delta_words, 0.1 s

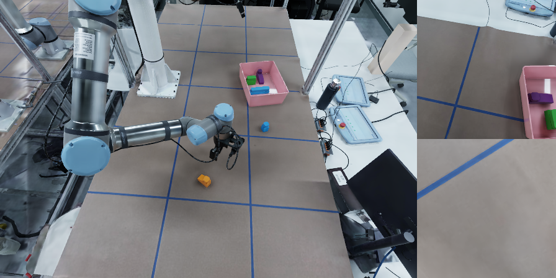R 57 928 548, 0 100 0, -60 0 -80, 87. L 204 652 1374, 42 91 5, 12 0 -99, 87. Camera 1021, 0 83 56, 100 0 0

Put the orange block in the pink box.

R left 77 down 3 near 81 cw 4 close 1 L right 0 tipaway 0 close 1
